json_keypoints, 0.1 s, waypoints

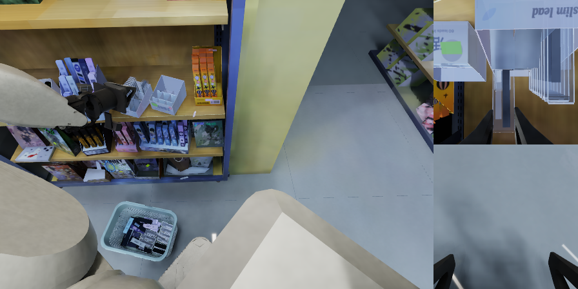R 473 -328 52, 77 -6 -63, 3 -99 13, 89. L 315 625 677, 85 29 -44, -32 95 0, 20. Base. Head 40 58. Camera 106 86 1156, 41 35 -84, 65 -76 0
{"right": {"points": [380.4, -320.7, 127.4, 471.5, -273.6, 44.7, 475.1, -381.5, 58.8]}, "left": {"points": [212.2, 590.4, 729.2, 308.4, 643.5, 676.9, 321.0, 605.8, 677.0]}, "base": [0.0, 0.0, 0.000], "head": [0.703, 1.016]}

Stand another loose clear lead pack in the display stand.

{"right": {"points": [380.2, -320.4, 127.4, 471.6, -273.6, 44.8, 475.0, -381.5, 59.2]}, "left": {"points": [210.0, 591.1, 725.7, 307.7, 638.6, 673.0, 316.8, 612.0, 673.2]}, "base": [0.0, 0.0, 0.001]}
